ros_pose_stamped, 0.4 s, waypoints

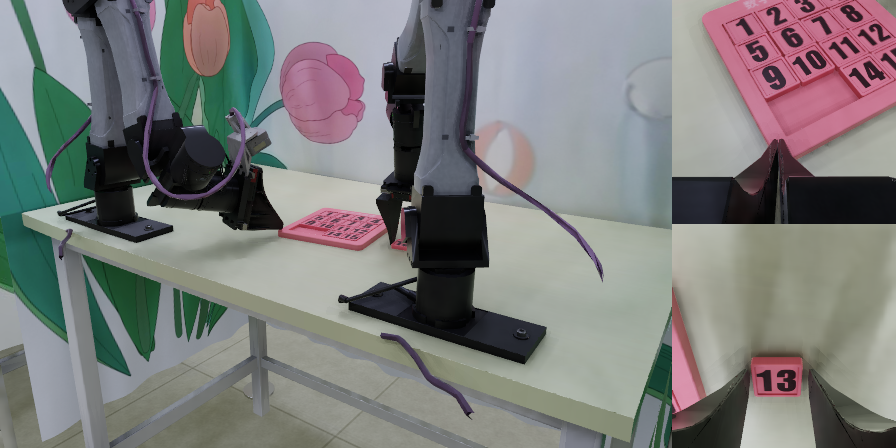R 204 -151 14, 16 2 -99, 15 -99 0, 38. L 121 46 27, 91 -34 -24, -35 -93 -3, 0. Camera -529 -539 295, 78 55 -30, 58 -81 0
right_pose: {position: {x: 0.2040, y: -0.1506, z: 0.0145}, orientation: {x: -0.994, y: -0.075, z: -0.078, w: 0.004}}
right_gripper: {position: 0.0379}
left_pose: {position: {x: 0.1210, y: 0.0458, z: 0.0272}, orientation: {x: 0.773, y: -0.149, z: 0.608, w: 0.101}}
left_gripper: {position: 0.0000}

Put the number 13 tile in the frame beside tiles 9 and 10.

right_pose: {position: {x: 0.2029, y: -0.1575, z: 0.0195}, orientation: {x: -0.995, y: -0.079, z: -0.056, w: -0.005}}
right_gripper: {position: 0.0187}
left_pose: {position: {x: 0.1099, y: 0.0479, z: -0.0007}, orientation: {x: 0.798, y: -0.197, z: 0.559, w: 0.106}}
